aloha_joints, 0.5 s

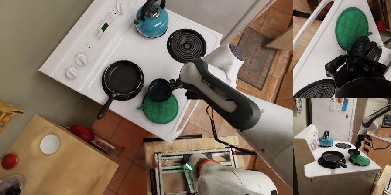R joints -1 -12 11 -145 36 131 -20, 422 150 69, -4 42 -91, -4 91 42, 7. Camera 225 300 749, 22 -2 -97, -6 -100 1
[-0.025, -0.218, 0.188, -2.537, 0.633, 2.279, -0.347, 0.08]

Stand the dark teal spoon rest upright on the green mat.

[-0.003, -0.405, 0.183, -2.701, 0.657, 2.231, -0.420, 0.00]
